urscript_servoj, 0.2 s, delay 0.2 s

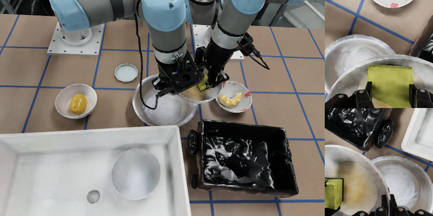R joints 118 -68 74 -97 -78 3, 495 96 270, -10 19 -98, 41 -89 -21, 7. L joints -93 -84 -109 -74 85 -119, 447 188 249, 4 -13 -99, 89 46 -3, 47. Camera 870 18 798, -50 6 -86, 1 100 6
servoj([2.0520, -1.1934, 1.2893, -1.6888, -1.3660, 0.0560]) # right
rq_move(233) # right
servoj([-1.6247, -1.4721, -1.9093, -1.2848, 1.4795, -2.0812]) # left
rq_move(117) # left

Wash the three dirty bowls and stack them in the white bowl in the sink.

rq_move(255) # right
servoj([-1.6577, -1.4791, -1.8138, -1.4396, 1.5763, -2.1156]) # left
rq_move(234) # left
